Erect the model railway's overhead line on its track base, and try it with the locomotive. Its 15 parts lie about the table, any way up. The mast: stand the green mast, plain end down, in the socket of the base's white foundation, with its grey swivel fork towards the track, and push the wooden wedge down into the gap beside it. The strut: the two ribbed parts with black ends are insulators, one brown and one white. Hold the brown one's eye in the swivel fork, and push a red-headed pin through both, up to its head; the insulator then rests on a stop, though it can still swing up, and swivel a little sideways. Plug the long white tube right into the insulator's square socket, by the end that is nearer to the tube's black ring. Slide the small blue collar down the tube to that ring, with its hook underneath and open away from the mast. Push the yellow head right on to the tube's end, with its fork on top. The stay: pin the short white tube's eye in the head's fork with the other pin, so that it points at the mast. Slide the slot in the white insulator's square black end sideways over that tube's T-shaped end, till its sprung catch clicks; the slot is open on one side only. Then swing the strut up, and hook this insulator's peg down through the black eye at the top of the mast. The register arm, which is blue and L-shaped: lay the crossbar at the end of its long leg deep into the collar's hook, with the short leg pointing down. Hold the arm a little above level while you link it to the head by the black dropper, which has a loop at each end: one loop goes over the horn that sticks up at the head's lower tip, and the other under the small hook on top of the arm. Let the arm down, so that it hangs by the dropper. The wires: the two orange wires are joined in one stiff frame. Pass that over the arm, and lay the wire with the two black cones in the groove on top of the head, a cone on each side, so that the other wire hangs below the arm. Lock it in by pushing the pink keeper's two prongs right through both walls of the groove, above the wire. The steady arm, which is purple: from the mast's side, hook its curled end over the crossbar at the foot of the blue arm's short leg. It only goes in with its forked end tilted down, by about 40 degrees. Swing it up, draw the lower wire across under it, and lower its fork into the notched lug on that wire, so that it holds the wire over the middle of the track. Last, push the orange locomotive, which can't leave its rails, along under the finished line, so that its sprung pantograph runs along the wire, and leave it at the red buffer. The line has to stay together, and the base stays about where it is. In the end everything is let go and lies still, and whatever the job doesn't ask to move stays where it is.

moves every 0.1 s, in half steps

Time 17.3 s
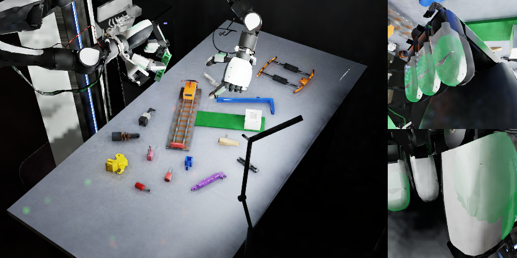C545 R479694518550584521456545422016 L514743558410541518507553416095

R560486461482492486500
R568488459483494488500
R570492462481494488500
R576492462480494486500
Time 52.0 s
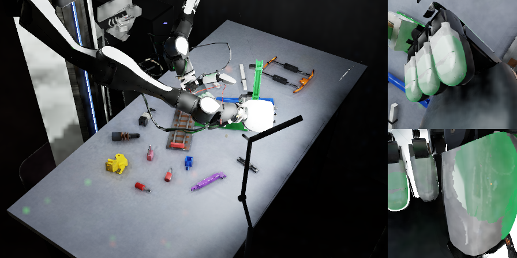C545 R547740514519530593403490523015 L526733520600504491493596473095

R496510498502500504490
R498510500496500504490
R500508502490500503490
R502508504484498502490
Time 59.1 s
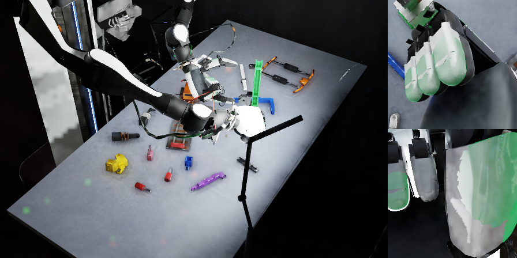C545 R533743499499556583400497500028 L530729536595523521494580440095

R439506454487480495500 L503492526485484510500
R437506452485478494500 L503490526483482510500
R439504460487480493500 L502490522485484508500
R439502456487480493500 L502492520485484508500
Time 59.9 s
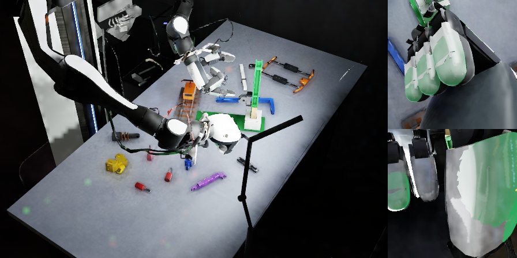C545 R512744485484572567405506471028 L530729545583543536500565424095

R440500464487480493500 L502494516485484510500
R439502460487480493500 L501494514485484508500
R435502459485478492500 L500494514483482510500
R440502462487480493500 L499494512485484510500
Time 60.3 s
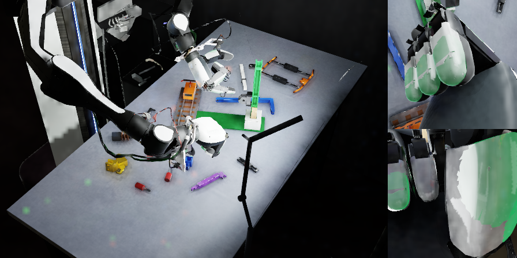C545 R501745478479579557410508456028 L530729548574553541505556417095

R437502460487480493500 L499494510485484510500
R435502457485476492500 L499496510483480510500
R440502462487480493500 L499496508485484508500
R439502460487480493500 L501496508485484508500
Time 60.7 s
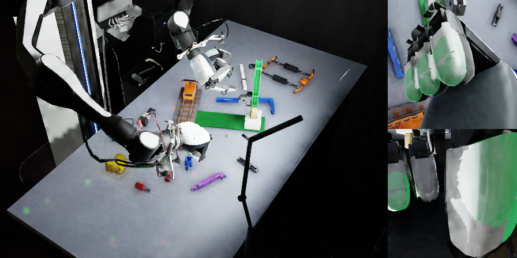C545 R490745471476586546418508443028 L529729551565563543512547413095

R435502459485476494500 L499496510483482510500
R440502464487480495500 L501496508487484509500
R440500462487480493500 L501494506487482509500
R435498461485476492500 L499496506483478510500
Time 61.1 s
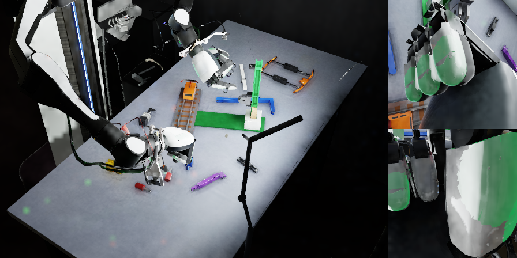C545 R480746464476591533429506430028 L529729552554572544520539410095

R440498466489480495500 L501496506485482508500
R438498464489480495500 L502496504485484508500
R433498461487474491500 L500498504483480510500
R440498468489478495500 L502496504485482508500
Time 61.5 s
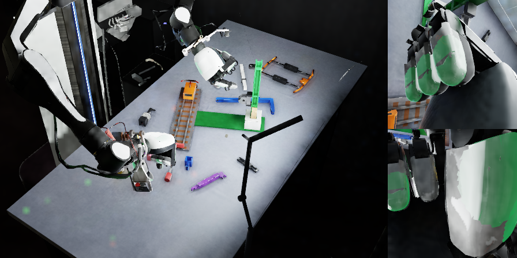C545 R469746458476595522441504419028 L528729553543580542529531410095

R449512475492484497500 L502496502487484505500
R460522482493488495500 L502496502488484505500
R461528488494488499500 L502496500488486505500
R467524489496490500500 L502496500490488505500
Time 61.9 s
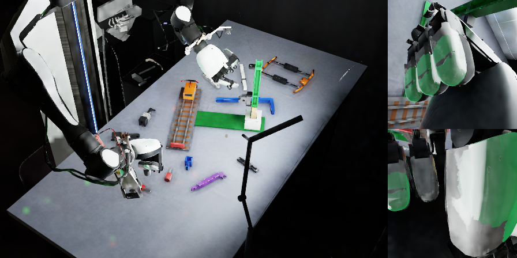C545 R461750455477596515449501414028 L528729553535585539537526411095

R481514492498494498500 L502496500494494503500
R491506493 L504496500487486505500
L502498500479476510500
L506494497477472511500
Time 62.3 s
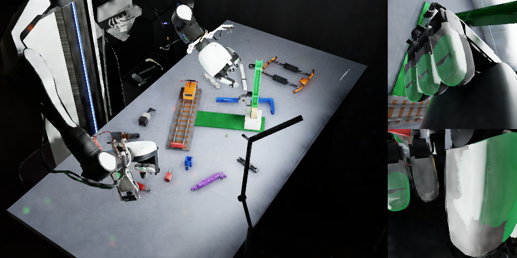C545 R460751454478597514451501413028 L528729553525591533546519413095

L508494497477470511500
L508494495477470511500
L507494493479470510500
L507494493477470509500
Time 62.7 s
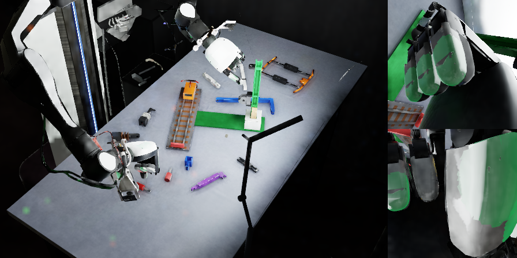C545 R460751454478597514451501413028 L529729553512597522563510423095

L509494493477470509500
L509494491479472508500
L513492491477470509500
L513494493477470507500
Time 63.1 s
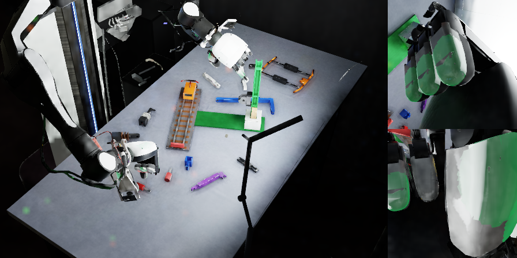C545 R460751454478597514451501413028 L531728552502600507577503436095

L515494494479468506500
L510494497488482503500
L504496496496494500500
L498498496
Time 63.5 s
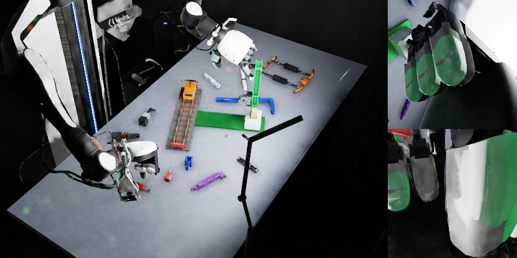C545 R460751454478597514451501413029 L533727551500600500583500445095

L498500496
L498500496
L498500496
L498500496
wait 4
R498512502
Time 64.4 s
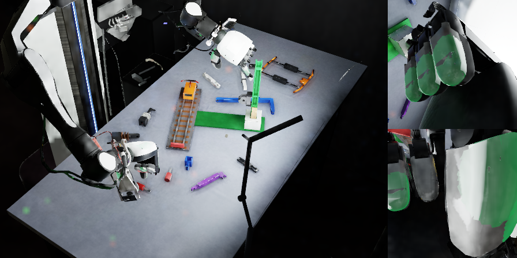C545 R460752454478597514451501413029 L533727551500600500583500445095

R496520502
R494524503
R496520502
R498518502
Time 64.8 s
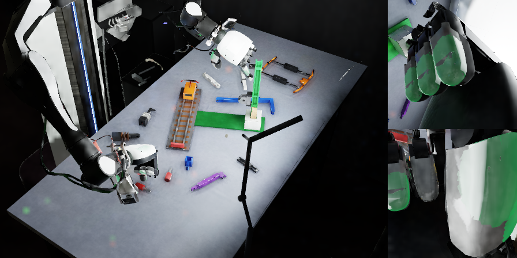C545 R459755454478597514451501413029 L533727551500600500583500445095

R498514502500498500500
R498514502
R500514502
R500512500
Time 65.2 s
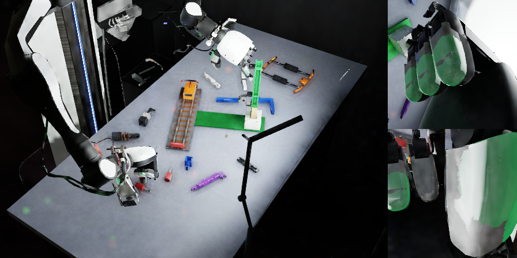C545 R459757455478597514451501413029 L533727551500600500583500445095

R500506502
R500506502
R500504502
R500504502
R500504502
R500504502
R500504502
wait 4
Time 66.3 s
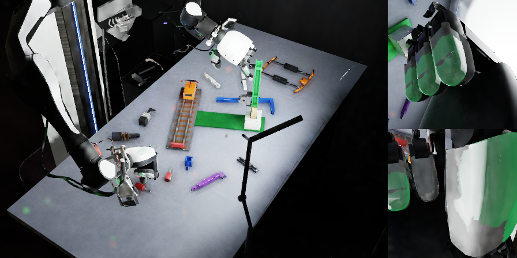C545 R459757455478597514451502413029 L533727551500600500583500445095

R500508500498500500476
R500512500498500500476
R502512502500500500485
R507512511
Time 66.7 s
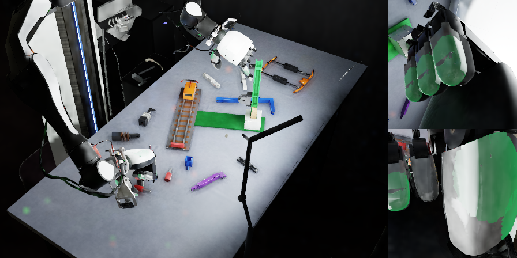C545 R458758453478597513451500413015 L533727551500600500583500445095

R507512511
R507510511
R507510511
R507510511
R507510511
R507510511
R507510511
R507510511
R507510511
R507510511
R507510511
R507510511
R507510511
R507510511
R507510511
R507486511
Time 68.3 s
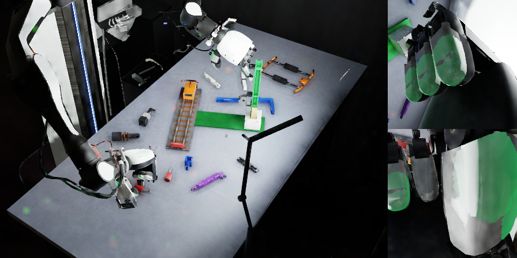C545 R458758453478597513451500413015 L533727551500600500583500445095

R509462509
R524442516498510502490
R534424518496520502490
R548434519492530497490
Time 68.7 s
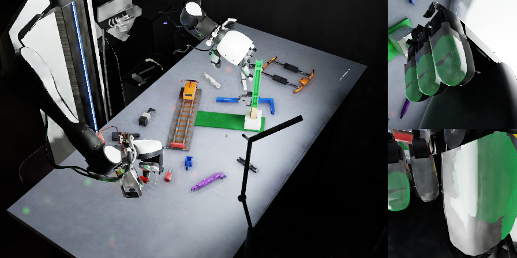C545 R463751457475596512444496417015 L533727551500600500583500445095

R551454527492534497490
R554466534494536497490
R557468544495536492490
R559464546499536488490
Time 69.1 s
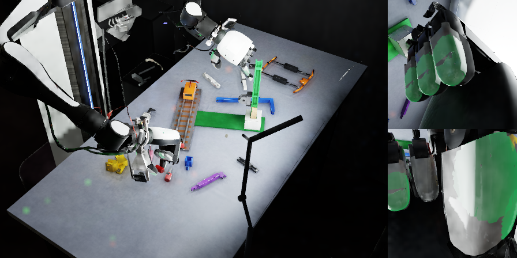C545 R474746463480597512425493434015 L533727551500600500583500445095

R555462544501536488490
R531472529501522492490
R531472531503522490490
R540470536505530489490
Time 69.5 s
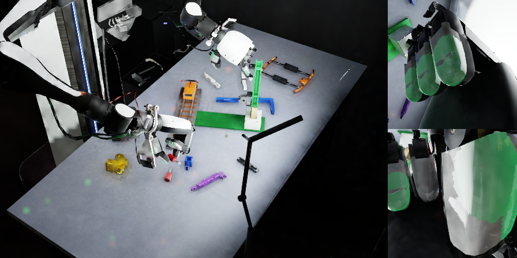C545 R483742469489598514414497449015 L533727551500600500583500445095

R529476527505522493490
R530474535505522491490
R534474539505530489490
R533478545507536491490
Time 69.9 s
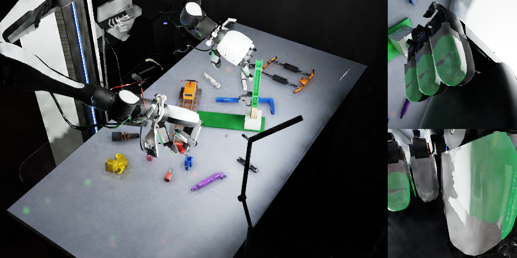C545 R490738474498599517405503468015 L533727551500600500583500445095

R529484549508536495490
R517498548504536502490
R509504545505536506490
R497514547503534510490
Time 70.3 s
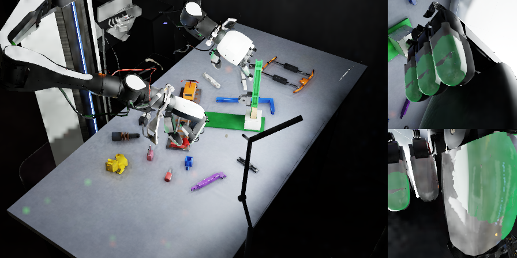C545 R492739481500598518400501493015 L533727551500600500583500445095

R493520543503532514490
R492526541504532516490
R496526539502532516490
R510524539503534514490
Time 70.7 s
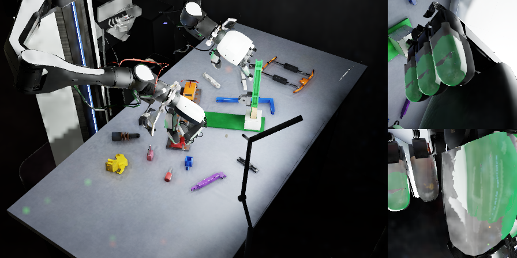C545 R490745488493598518402490517015 L533727551500600500583500445095

R525522542505536510490
R546516539504536500490
R560512538504536496490
R570506537505532489490
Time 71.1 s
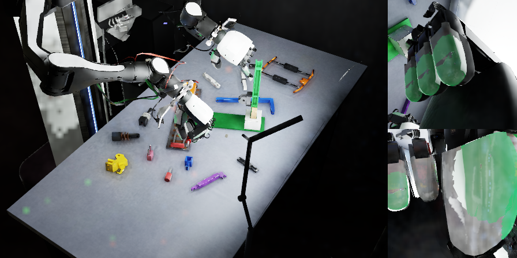C545 R496748494497598522409488541015 L533727551500600500583500445095

R570502533505526487490
R559500526503520488490
R536500514503512492490
R525508509503508494490
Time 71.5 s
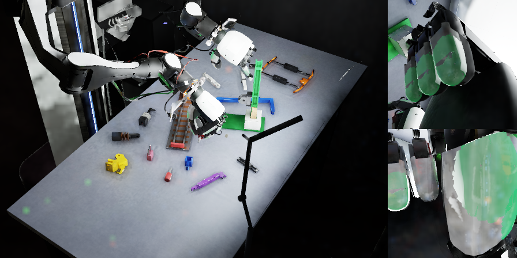C545 R505749499506597523414493551015 L533727551500600500583500445095

R521514506503508494490
R522516502503508494490
R517516504504506496490
R514512502504504498490
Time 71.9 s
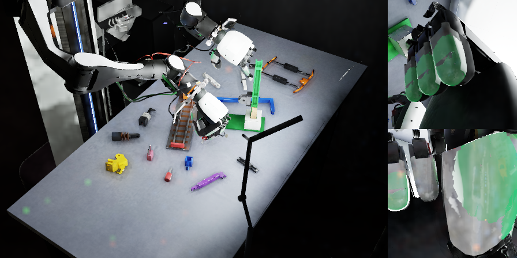C545 R508752501509597523416495555015 L533727551500600500583500445095

R516508500504504496490
R516508500504506496490
R514510500504506496490
R514508500504504496490
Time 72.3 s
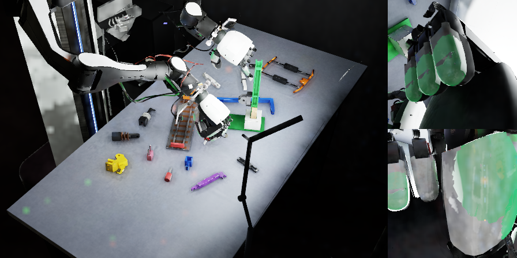C545 R510754501512597523418496557015 L533727551500600500583500445095

R510502499
R508498495
R506496495
R505496493
R505496493
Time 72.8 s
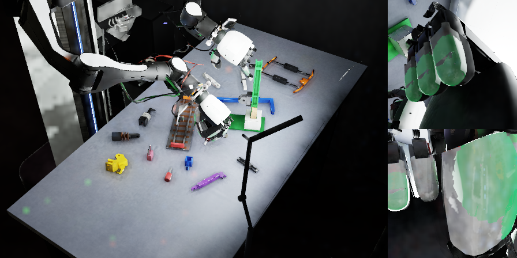C545 R510755502512596523418497557015 L533727551500600500583500445095

R505496493
R504496496
R501498494
R502500496
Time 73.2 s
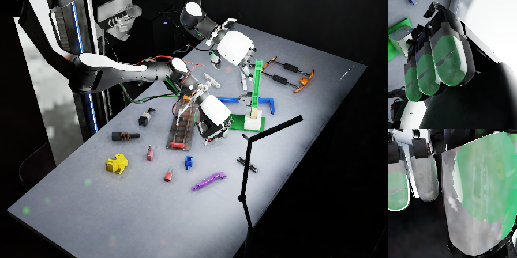C545 R510755501513596524418497557015 L533727551500600500583500445095

hold
hold
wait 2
R500506502500502500490
R500512504
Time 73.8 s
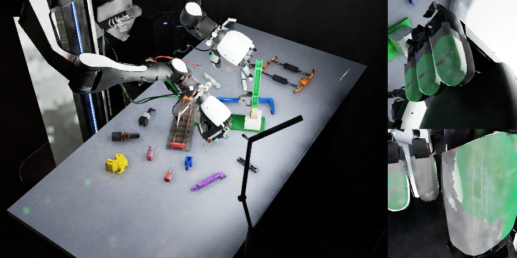C545 R511755501514596524419497558015 L533727551500600500583500445095

R500512504500504502490
R499514506
R501514506500504500490
R498514504
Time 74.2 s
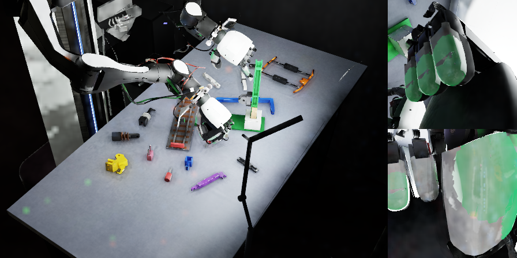C545 R511757501514596524420496560015 L533727551500600500583500445095

R498508504
R500502504
hold
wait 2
R500500500500500500524
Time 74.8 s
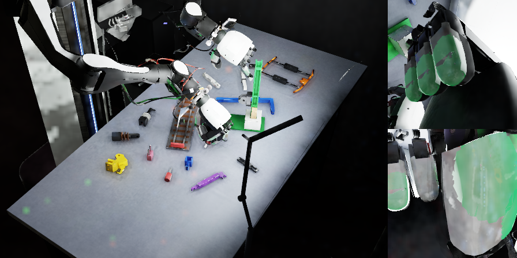C545 R511758502514596524420496560015 L533727551500600500583500445095

R500500500500500500524
R500500500500500500517
R500500500500500500511
R500500500500500500508
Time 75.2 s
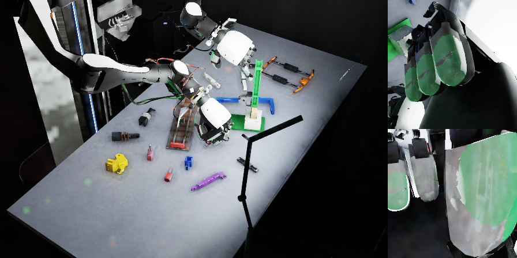C545 R511758502514596524420496560026 L533727551500600500583500445095

R500500500500500500506
R500500500500500500505
R500500500500500500505
R500500500500500500505
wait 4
R500480498500500500509 L500500500500500500460
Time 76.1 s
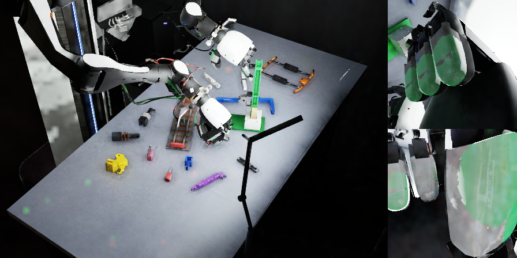C545 R511758502514596524420496560029 L533727551500600500583500445091

R499458494500500500509 L500500500500500500460
R487438489498492500508 L500498500500500500460
R478424484498482496506 L500500500500500500467
R474442485500482498505 L500500500500500500478
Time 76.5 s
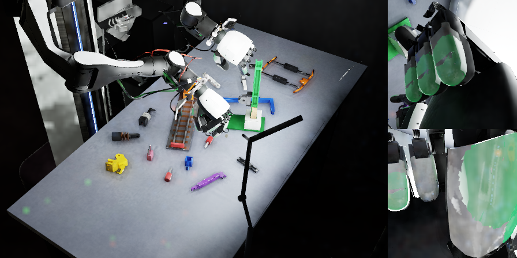C545 R509747500512596523416498554033 L533727551500600500583500445042

R460458486498474498505 L500500502500500500489
R451464489496466498500
R441470496496460500500
R439474494494460501500
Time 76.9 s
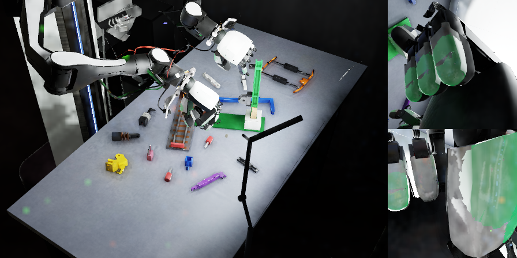C545 R501740500507597522406499533033 L533727551500600500583500445036

R443482496494464501500 L482508478491498507500
R447486498496466500500 L463514454481494512500
R460490498496474500500 L461516454483496510500
R464490498496474500500 L458516446483498510500
